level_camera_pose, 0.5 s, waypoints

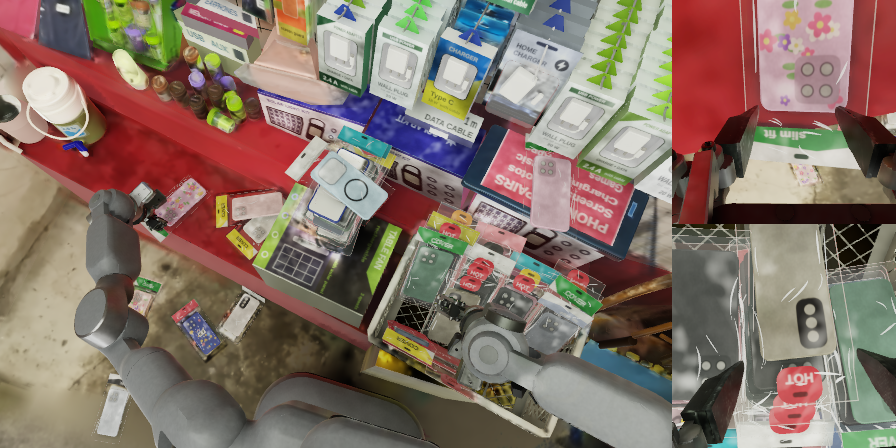R 276 996 158, 13 92 38, -95 0 32, 88. L -544 1353 485, 1 96 29, 71 20 -67, 60. Camera 1392, 0 95 32, 100 0 0
R569749289513592538405500532088 L364838371501596529571520433060

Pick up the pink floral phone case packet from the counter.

L356837385474585546564551443000
